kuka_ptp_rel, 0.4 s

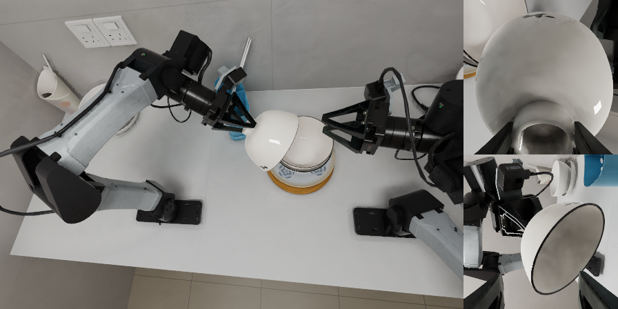R joints 20 30 31 -15 -53 71, 142 -111 280, 26 95 -15, 9 -17 -98, 55. L joints -29 77 69 -65 59 -15, 157 59 257, -27 -82 -50, -24 -44 86, 41. Camera -114 -9 727, 39 18 -90, 8 -98 -16

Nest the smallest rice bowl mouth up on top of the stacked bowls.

R: PTP_REL {A1 1.51, A2 -3.29, A3 -5.35, A4 15.52, A5 3.73, A6 15.22}
R: GRIP(55.7)
L: PTP_REL {A1 4.69, A2 2.91, A3 1.51, A4 2.11, A5 4.40, A6 -4.53}
L: GRIP(0.0)
